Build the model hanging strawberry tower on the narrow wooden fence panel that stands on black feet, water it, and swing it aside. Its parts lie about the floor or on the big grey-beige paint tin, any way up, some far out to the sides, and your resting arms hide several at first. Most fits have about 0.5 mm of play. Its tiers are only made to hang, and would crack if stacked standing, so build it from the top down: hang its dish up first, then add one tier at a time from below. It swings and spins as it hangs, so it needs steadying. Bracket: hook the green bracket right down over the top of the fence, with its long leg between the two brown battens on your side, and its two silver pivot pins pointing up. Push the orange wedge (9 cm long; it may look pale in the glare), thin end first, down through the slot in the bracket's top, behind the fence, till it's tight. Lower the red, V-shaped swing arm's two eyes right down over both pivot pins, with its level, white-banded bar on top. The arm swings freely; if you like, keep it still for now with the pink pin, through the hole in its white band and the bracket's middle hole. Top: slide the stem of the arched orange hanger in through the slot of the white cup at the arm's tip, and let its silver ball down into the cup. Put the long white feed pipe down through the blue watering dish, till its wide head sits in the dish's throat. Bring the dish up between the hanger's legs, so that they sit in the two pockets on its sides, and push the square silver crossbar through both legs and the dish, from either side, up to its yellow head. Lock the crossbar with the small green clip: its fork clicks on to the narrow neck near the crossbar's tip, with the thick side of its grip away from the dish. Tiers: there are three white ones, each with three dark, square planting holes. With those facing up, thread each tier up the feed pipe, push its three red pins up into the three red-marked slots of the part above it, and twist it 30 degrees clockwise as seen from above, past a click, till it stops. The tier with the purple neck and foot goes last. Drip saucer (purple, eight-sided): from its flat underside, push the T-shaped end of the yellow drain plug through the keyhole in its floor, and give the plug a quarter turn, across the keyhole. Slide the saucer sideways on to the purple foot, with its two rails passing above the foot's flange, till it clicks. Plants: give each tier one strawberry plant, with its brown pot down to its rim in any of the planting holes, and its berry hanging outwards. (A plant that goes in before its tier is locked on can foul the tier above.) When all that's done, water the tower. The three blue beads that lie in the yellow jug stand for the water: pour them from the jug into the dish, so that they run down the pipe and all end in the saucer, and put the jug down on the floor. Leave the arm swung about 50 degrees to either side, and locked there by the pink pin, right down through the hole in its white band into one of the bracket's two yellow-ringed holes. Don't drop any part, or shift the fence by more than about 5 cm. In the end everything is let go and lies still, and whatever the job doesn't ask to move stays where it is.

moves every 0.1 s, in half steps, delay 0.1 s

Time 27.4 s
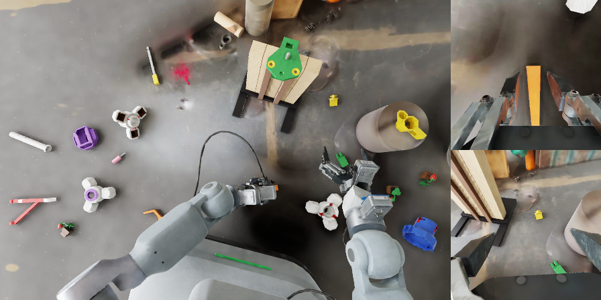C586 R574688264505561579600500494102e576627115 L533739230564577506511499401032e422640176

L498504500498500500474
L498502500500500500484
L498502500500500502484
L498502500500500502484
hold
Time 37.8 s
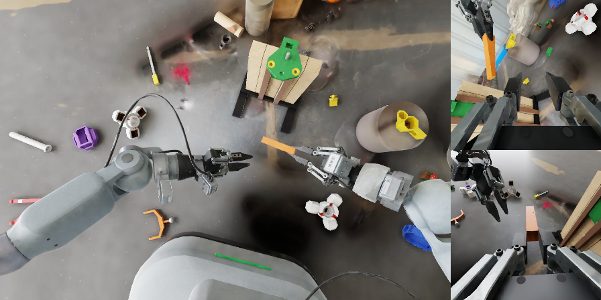C586 R532662260424553538537487592016e625602151 L508677253594534509478577440032e378607195

R526448528530480480490
R524448529528480480490
R522448529528478480490
R524448531528478478490
R523448535526478479490
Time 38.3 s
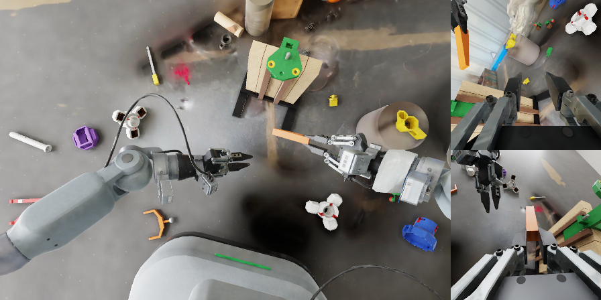C586 R538651266426557536514460591016e629598156 L508677253594534509478577440032e378607195

R522448536526476479490
R523448540525478477490
R523450542523478478490
R517448543523476478490
R518452545521478476490
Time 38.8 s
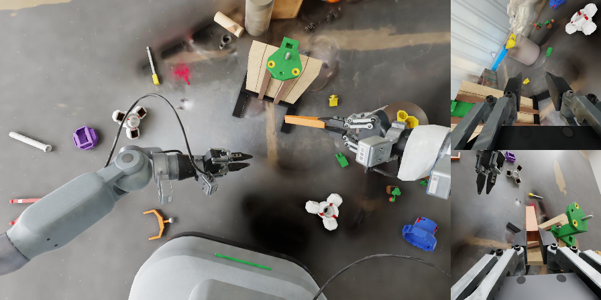C586 R543638273431564533485442580016e630596166 L508677253594534509478577440032e378607195

R516452546520478474490
R514452548518478475490
R511452551518478475490
R510454553518478473490
R508458556515478471490
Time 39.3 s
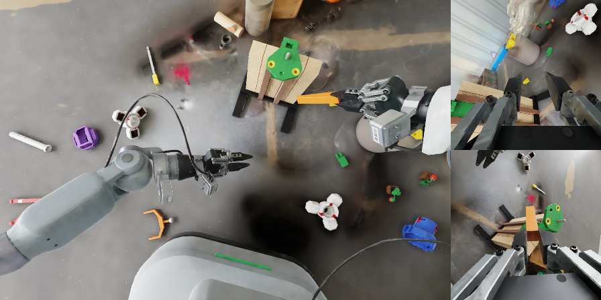C586 R546627284440574531455437564016e628594182 L508677253594534509478577440032e378607195

R505458559513480470490e491450587
R501462562510480468490e490436589
R501466562510480466490
R494474566508482465490
R491478568508484465490e465434589
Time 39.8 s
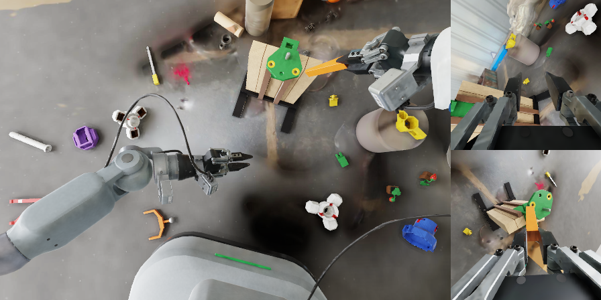C586 R546619297458586529428449547016e622584204 L508677253594534509478577440032e378607195

R482486568506486466490e460424587
R487494569505488462490
R475508564499490465490
R473518563498492469490e431440576
R475530556496496470490e432442565
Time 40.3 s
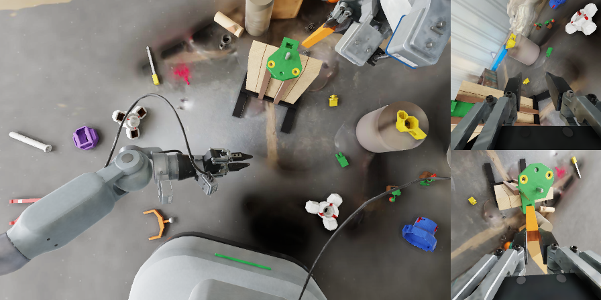C586 R541617312479594528412470536016e611572225 L508677253594534509478577440032e378607195

R477538549497498472490
R487524530498498484490
R493528520497500488490e469466522
R493532522497500486490e465456523
R488534519497498486490
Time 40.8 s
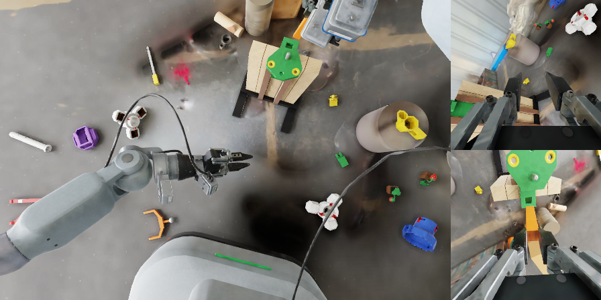C586 R534626321497597524406489533016e596562237 L508677253594534509478577440032e378607195

R499518513498500492490
R502516510499502494490e485470508
R502520508499500494490e484462508
R504518509499500494490
R506514507499500494490
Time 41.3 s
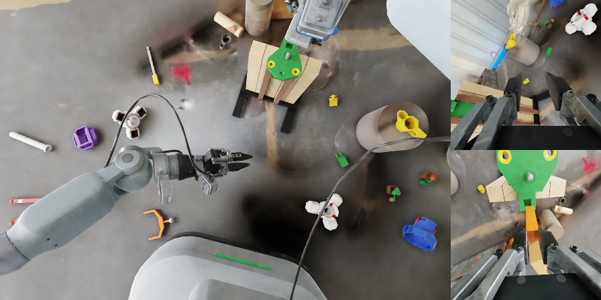C586 R532632323502598522406495532016e590556240 L508677253594534509478577440032e378607195

R500512506e485470506
R499514504e485462506
R508510508500500494490
R506510507
R501506504
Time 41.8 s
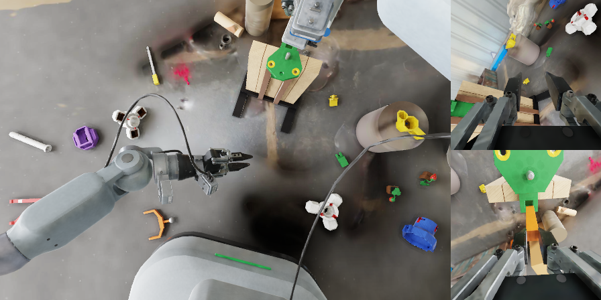C586 R532636324506598521405499532016e587551242 L508677253594534509478577440032e378607195

R503502503e494484501
R503500503e494484501
R506496507
R503496505
R503498503
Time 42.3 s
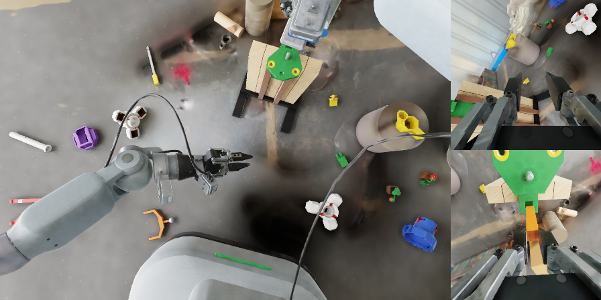C586 R532637324506598520405499532016e585550242 L508677253594534509478577440032e378607195

R503498503
R503498503
R501496504
R501496504
R501498504
R501498504
R503498503
R503498503
R503498503
R502504501498500499490
R502512501496500499490
R500516502
R502520500e490488502
R502514500e490482502
R504508501
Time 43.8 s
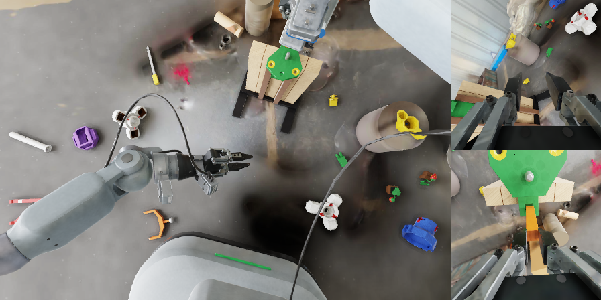C586 R532640324506598518405499532016e584549243 L508677253594534509478577440032e378607195

R502512501
R500512500
R500508500
hold
hold
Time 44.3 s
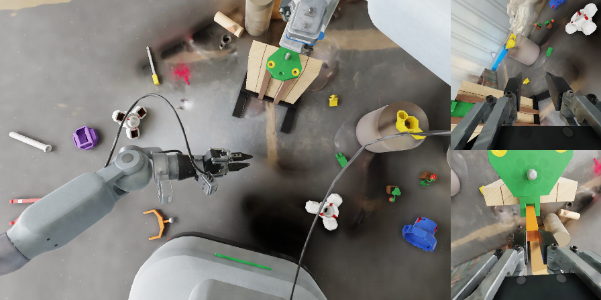C586 R532641324506598519405500532016e583549243 L508677253594534509478577440032e378607195

hold
R500514500
R500526498
R499530496
R499526496
R500520498
R500512500
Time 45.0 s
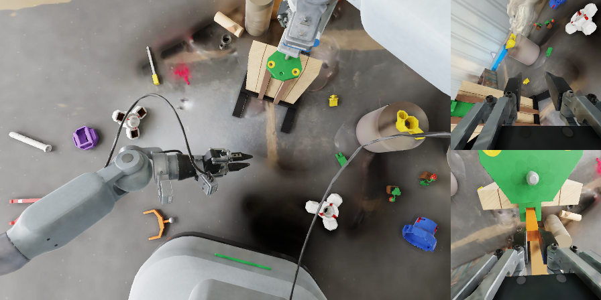C586 R532647324506598519405500532016e583551243 L508677253594534509478577440032e378607195

R500510500
R500512500
R502516500
R502518500
R502512500
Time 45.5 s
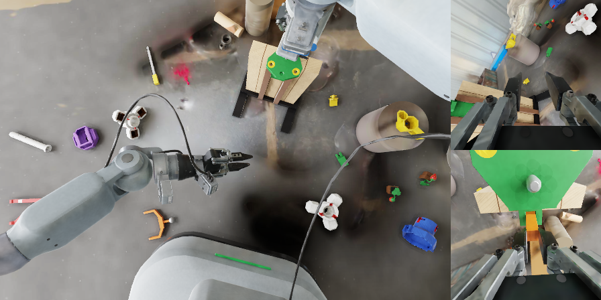C586 R532650324506598518405500532016e583553243 L508677253594534509478577440032e378607195

R502504501
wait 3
R500502502
R500506502
R502510501
R502510501
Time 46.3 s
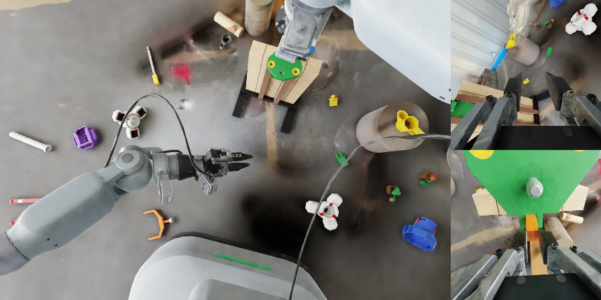C586 R532652323506598518405500532016e583554244 L508677253594534509478577440032e378607195

R502510501
R502512501
R502516501
R502518501
R502518501
R502518500
R502518500
R502518500
R502518500
R502516500
R502516500
R502516500
R502516500
R502516500
R502516500
R502516500
R502516500
R502516500
R502516501
R502516500
R501516498
R501516498
R501516496
R501516498
R502516500
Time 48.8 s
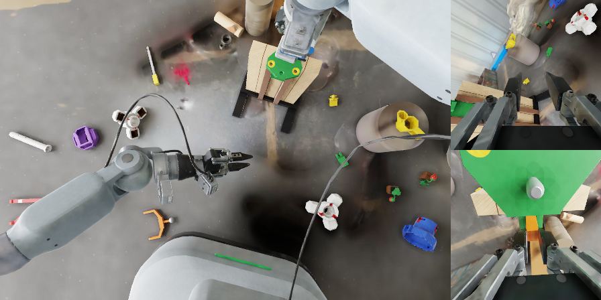C586 R532652324507598519405500532016e582554244 L508677253594534509478577440032e378607195

R502516500
R502516500
R501516498
R501516498
R502516500
R502516500
R501516498
R501516498
R502516500
R502516500
R501516498
R501516498
R501516498
R502508500
R500498502
R500500500500500500522
R500502502502500500522
R500500500502500500518
R499500496500500500506
hold
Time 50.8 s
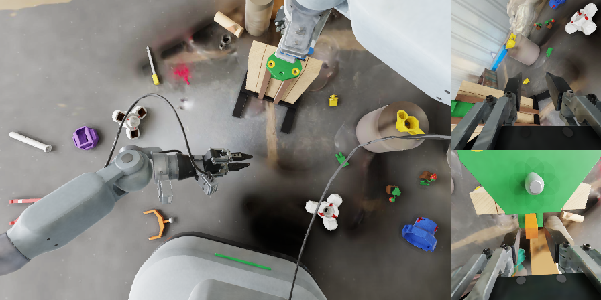C586 R532652324507598520405500532036e582554244 L508677253594534509478577440032e378606195

hold
hold
R498478492 L483500490502514508512
R497454488498500500500 L464502480506528515512
R494436491 L446502481508532515509
R492434494 L437504473505530513500e476446537
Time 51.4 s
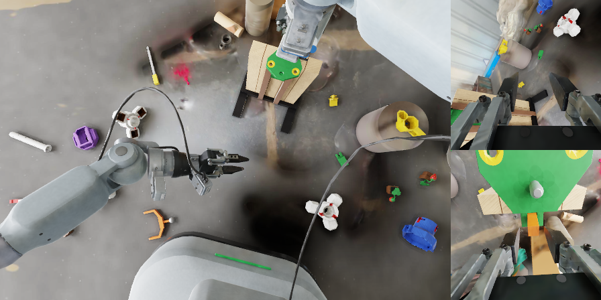C586 R532647322507598518405501533036e584551243 L504677250592539498466577446043e376603199

R494448493 L443510478503520512500e479450532
R499472494498504509500 L443510479505520511500
R504490493496512517500 L439508470505522511500
R509498494495516520500e530496486 L432510478503520512500
R508500490495516520500e531496484 L431510474503522512500e491396585
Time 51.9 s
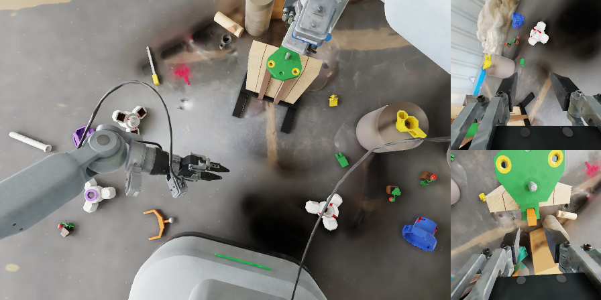C586 R532639321500599516408494538036e588547241 L490678243586547481449575458044e371590207

R514498490495514520500 L425512472503524514500
R518496489495514520500 L419512473503522514500e507402575
R513498486495514520500 L411512473504524515500e512402569
R512498482493516522500 L402514471506526515500e519404565
R513498484493516522500 L400512474506524515500e521412559
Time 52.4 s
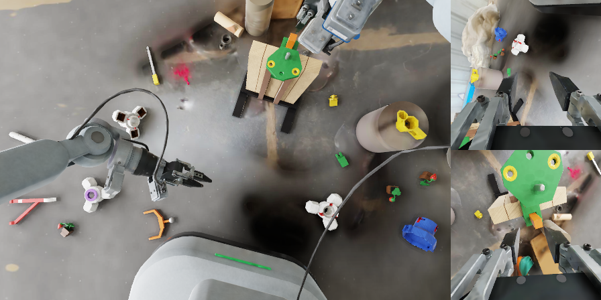C586 R536638318484598513416480550036e597548236 L477680236578554468438572469044e372570224

R515498486495514520500 L398514474504524515500e524420552
R514498482495514520500e539506474 L401514478504524515500e523432542
R516498481495514520500 L417512484505520513500
R520498482493514520500 L428510485505518511500
R518498481493516522500 L427510481503518512500e515466519
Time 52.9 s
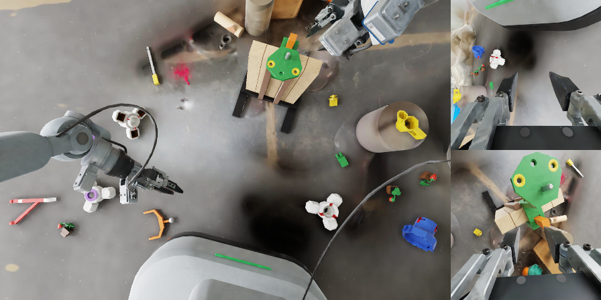C586 R540637314468594511428469563036e607551229 L456682230564563456426566486044e376555233

R516498483495516520500 L430510485502518510500e515470519
R516498481495514520500 L430510485504518509500
R514496482493514522500 L426512486505518511500
R518498483493514520500 L432510486502518510500e517476518
R518498483495514520500 L432510486502518510500e526474530
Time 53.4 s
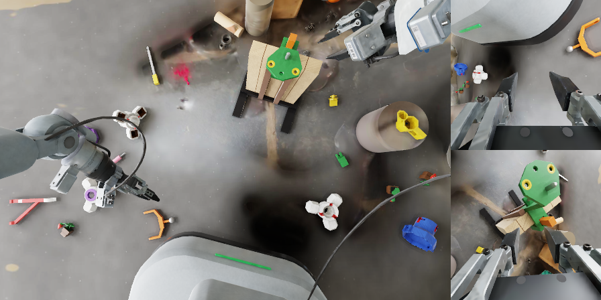C586 R545636310453587511445461574036e616555220 L438685224550569448420559502044e378550235

R516496483495516522500 L426512486505520511500
R518496483495514520500 L428512485504518509500
R516498481495514520500 L433512488504518509500e531480531
R516496481493516522500 L429514489503518512500e540478541
R518498481493514520500 L427510488503518512500
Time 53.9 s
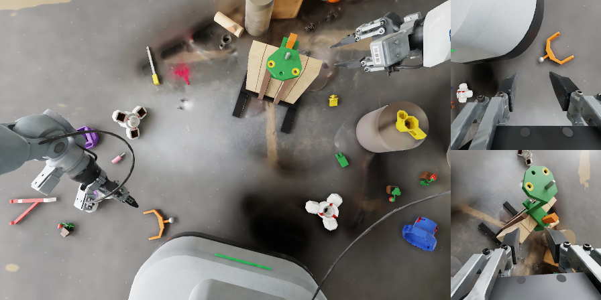C586 R550635306439578515463456582036e623559211 L421688220535575443417552518044e383545241

R519496485495514520500 L426512486502518510500
R516494483495516520500 L427514490502520510500e519494518
R518498483495516520500 L430514491504518509500e520496520
R516498483495514520500 L429514489504518509500
R516498483493514520500 L424514486503520512500
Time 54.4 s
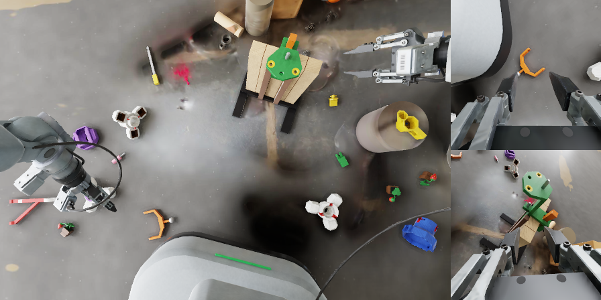C586 R555634302429567520483456588036e629563202 L404691217518579441417545534044e388542246

R516496483495514520500 L430514493503520512500
R516498483495514520500e515524461 L430514491502520510500
R516498483493516522500e512524460 L426516492502520510500
R515498486493516520500 L428514492503518512500e487508491
R515498486495514520500 L428514494505520511500e484508486
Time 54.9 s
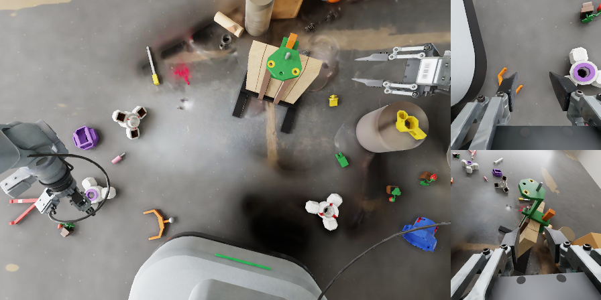C586 R559633298420554527504460592036e633567193 L386694215500581441422536551044e390544248

R513494486495514522500 L431516495504520509500
R515500486495514520500 L435516496504518509500
R512500489494516518500 L430518493502520510500
R506498492493516520500 L427518496502522510500
R506498490495514520500 L429516496503520512500e481518484
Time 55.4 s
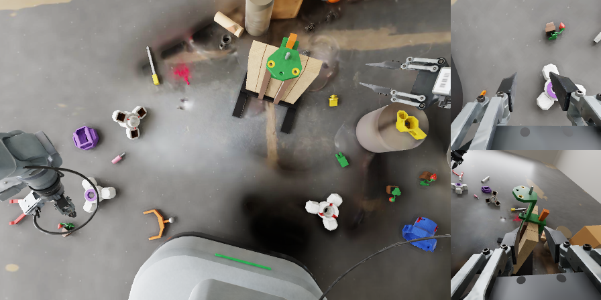C586 R563632295416541536523467591036e635570185 L368699214483582446430528566044e388546247

R503500495497508511500 L429516497505520511500e476518479
L432520499504520509500
R496496501 L432520501504520509500
R496498501e499512496 L430520501503520512500
Re499512496 L430522501503522512500e484528486
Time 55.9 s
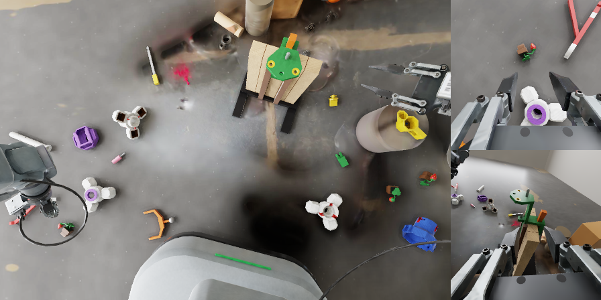C586 R564632295416536540530471591036e635571182 L351703214465582454442520579044e386551245

L433522503505522511500e480528480
L435522502505520511500
L431524505503522512500
L433524505503522512500
L432524507505524511500e493540489
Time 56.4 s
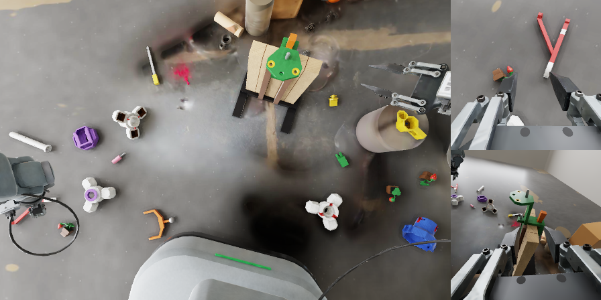C586 R564632295415536540530471591036e635572182 L334709215449579466457512590044e384560244

L432528507505526511500e493546487
L439524503503520512500
L446524506503520512500
L452526512505522511500
L458524507502520510500
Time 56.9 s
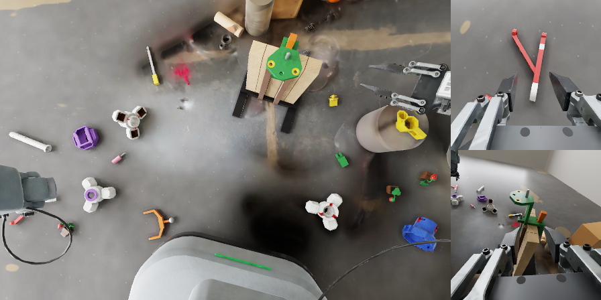C586 R564632295415536540530471591036e635572182 L319716217437575481476505597044e384570242

L468516502502514508500
L475516506502512508500
L481516505502512508500
L487516505501510506500
L488512501501508504500e518530508
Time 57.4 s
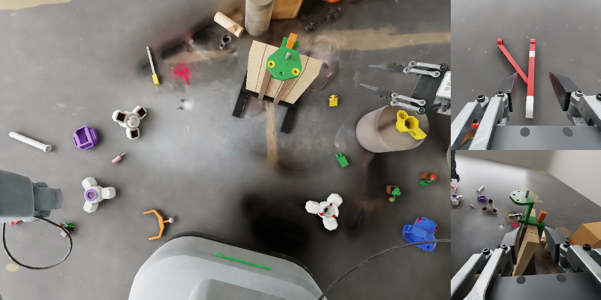C586 R564632295415536540530471591036e635572182 L313720218430571491488502599044e387580242

L486512503501508504500e521530509
L486510503501510504500
L486510502501510506500
L490508501501506504500
L495506503
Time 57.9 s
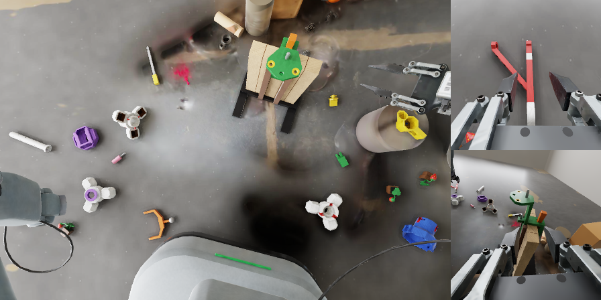C586 R564632295415536540530471591036e635572182 L311723219427569496496501600044e390586243

L495500505e507506504
Le507506504
L497500503
hold
hold
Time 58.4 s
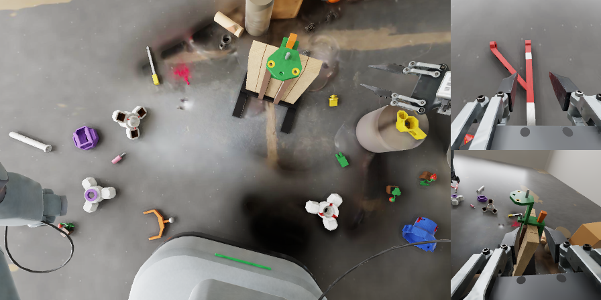C586 R564632295415536540530471591036e635572182 L311724219427569497496500600044e391588243

hold
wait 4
L489518497500500500481
L476536494500498500481
L469542493500498500486
L471536499
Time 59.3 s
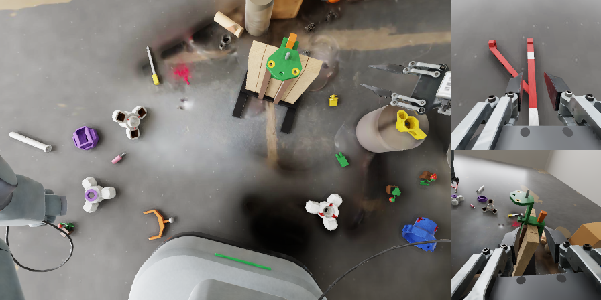C586 R564632295415536540530471591036e635572182 L308729218428569496495500600028e392593241

L477528498
L481522499
L482516501
L484512502
L488510503
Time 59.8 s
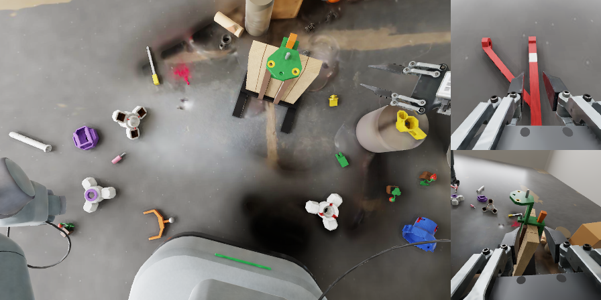C586 R564632295415536539530471591036e635572182 L303735217427569496495500600026e393601236

L490510501
L490510501
L488510501
L494506501
L496504501
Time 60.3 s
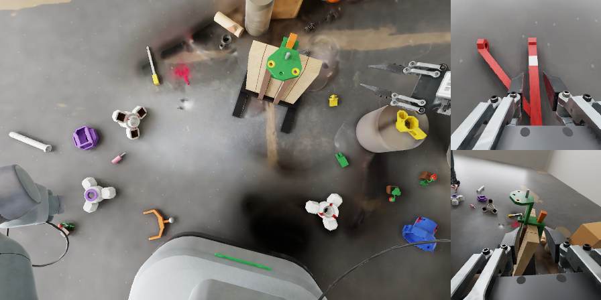C586 R564632295415536539530471591036e635572182 L300737217427569496495500600026e394605234

L496504499
L498502500500500500474
L500500500502500500474
L502500500502500500484
L501500498500500500489
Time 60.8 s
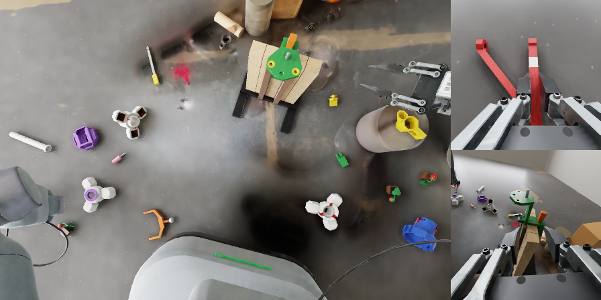C586 R564632295415536539530471591036e635572182 L299738218427569497496499600011e394605233

L501500498500498500489
L501500498500498500489
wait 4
L502470500
L500440500
L519414501
L546406501
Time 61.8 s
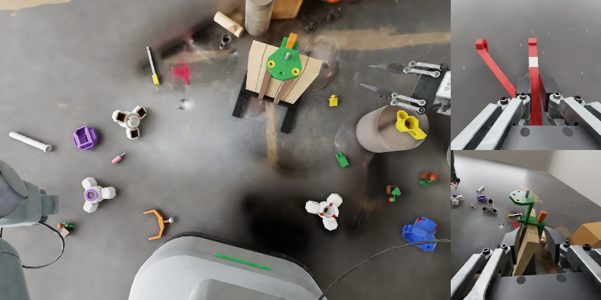C586 R564632295415536539530471591036e635572182 L299729218427568498496499600012e391597237

L578418507
L591426510
L596440511
L590446512
L578456507
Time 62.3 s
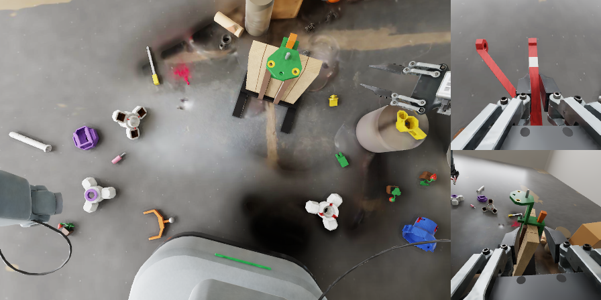C586 R564632295415536539530471591036e635572182 L317710222427568497495499600012e388572246

L570462507
L566466506e526466530
L565466510e536470536
L563466513
L562466509
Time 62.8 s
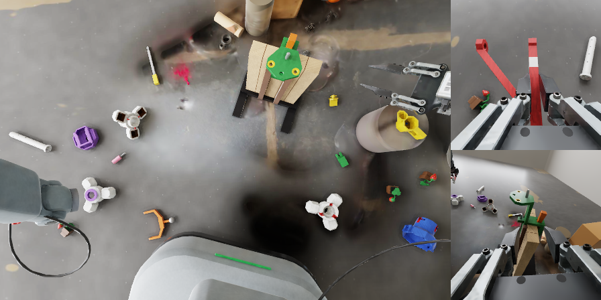C586 R564632295415536539530471591036e635572182 L333701225427569497495499600012e392562251

L567468510e547474538
L567468512e563478546
L565468512
L562468507
L565470510e563476536
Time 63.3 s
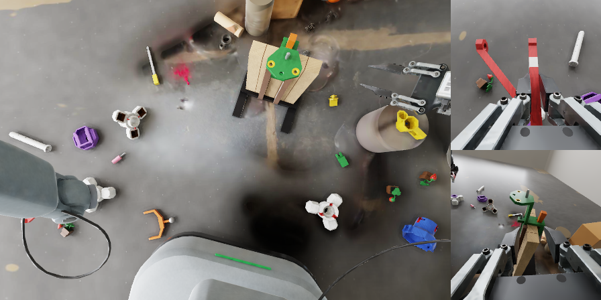C586 R564632295415536539530471591036e635572182 L350692228427568497494499600012e402555259

L568470514e581476543
L564470515501494496490
L562470507504482491490
L562472515509474487490e541434508
L562474515511468485490e545430505
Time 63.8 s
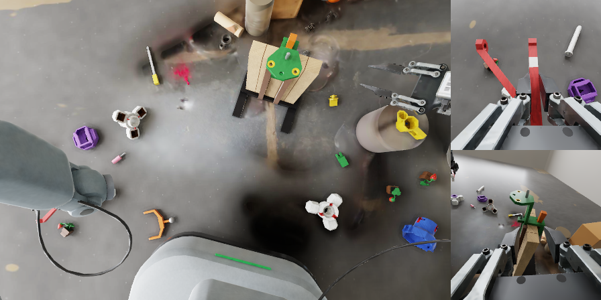C586 R564632295415536539530471591036e635572182 L367685231431572491485497599012e412545264

L550472516511468487490
L547474513512466489490
L548478510512464489490e499444482
L549480512512464489490e504448483
L541478514510464491490
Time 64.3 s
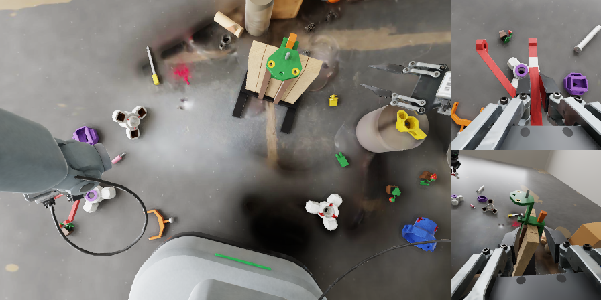C586 R564632295415536539530471591036e635572182 L380680233443580479456492590012e416530262

L540480512510464491490
L522488513507480496490
L518490512505482497490e504482493
L520490507505476497490e504482493
L518488514506478499490
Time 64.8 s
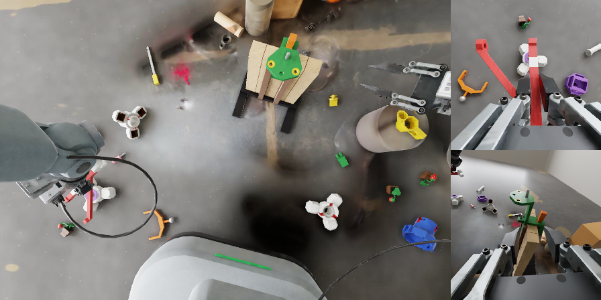C586 R564632295415536539530471591036e635572182 L390676234456585470432491573012e414522257

L508492508504488499490
L508494506502490500490
L509494504502486500490
L510494508504486499490
L510494508504488499490
